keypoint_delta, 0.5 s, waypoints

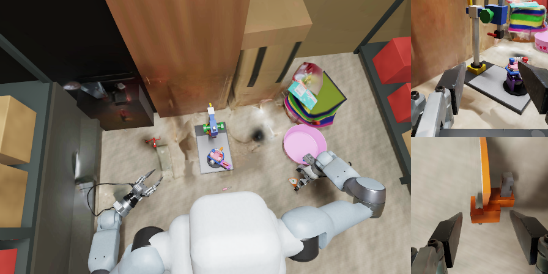R 517 1459 208, -18 93 -31, 81 32 49, 50. L -252 1207 238, 67 11 74, 74 0 -67, 53. Camera 1493, -1 94 34, 100 1 0

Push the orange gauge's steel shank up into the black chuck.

R500500499528512517470489482 L499500500504499496497498503
